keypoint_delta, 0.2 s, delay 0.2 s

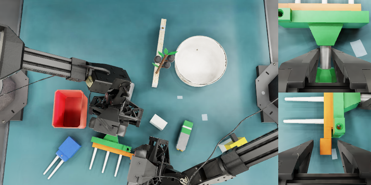R -15 754 -44, -64 74 21, 26 -6 96, 38. L -77 769 49, -15 84 -52, -96 -1 26, 15. Camera 791, 0 98 20, 100 0 0

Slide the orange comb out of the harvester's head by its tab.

R500508500499502497501501506 L500500500510500497490500503
